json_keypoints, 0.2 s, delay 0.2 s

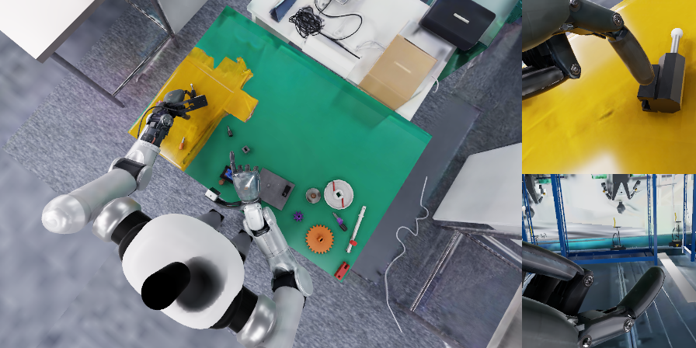R 360 81 300, 71 59 -39, 28 27 92, 98, tips 104 105 75, 61 168 147, 33 96 74, 11 104 76, -12 113 68. L 469 459 47, 21 -18 -96, -86 -50 -9, 85, tips 61 -108 113, -1 -167 154, -10 -96 73, -31 -98 75, -50 -97 68. Camera 291 -68 1117, 11 7 -99, 59 -80 1
{"right": {"points": [275.3, 10.4, 347.1, 343.6, 65.3, 246.1, 376.6, 97.3, 354.8], "thumb": [103.6, 104.7, 75.2], "index": [60.7, 168.2, 146.8], "middle": [32.8, 95.6, 73.8], "ring": [10.8, 104.2, 76.1], "little": [-11.5, 113.4, 67.5]}, "left": {"points": [443.9, 480.7, 162.8, 423.3, 432.6, 42.7, 513.8, 485.7, 52.1], "thumb": [61.2, -107.5, 112.7], "index": [-0.9, -166.7, 154.1], "middle": [-10.2, -96.0, 73.3], "ring": [-30.9, -97.5, 74.8], "little": [-50.0, -97.1, 68.3]}}

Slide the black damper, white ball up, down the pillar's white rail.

{"right": {"points": [275.5, 10.2, 347.2, 343.9, 65.4, 246.9, 376.5, 97.0, 354.2], "thumb": [103.8, 104.3, 75.2], "index": [60.8, 168.8, 146.7]}, "left": {"points": [450.0, 478.6, 159.3, 428.1, 429.2, 38.9, 521.6, 485.7, 48.7], "thumb": [60.9, -108.0, 112.4], "index": [-0.8, -166.0, 154.1]}}
